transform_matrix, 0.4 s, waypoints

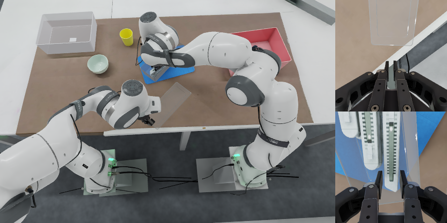R 487 86 79, 0 0 -100, -78 -63 0, 28. L 170 137 90, 0 0 -100, -67 -74 0, 12. Camera -156 20 1026, 37 0 -93, -4 -100 -2
right matrix: 0.629 -0.778 -0.003 0.487 -0.778 -0.629 -0.001 0.086 -0.001 0.003 -1.000 0.079; gripper: 0.028
left matrix: 0.745 -0.667 -0.002 0.170 -0.667 -0.745 0.004 0.137 -0.004 -0.002 -1.000 0.090; gripper: 0.012

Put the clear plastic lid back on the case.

right matrix: 0.658 -0.753 -0.006 0.464 -0.753 -0.658 -0.004 0.038 -0.001 0.007 -1.000 0.113
left matrix: 0.727 -0.687 -0.001 0.169 -0.687 -0.727 0.004 0.135 -0.004 -0.002 -1.000 0.051
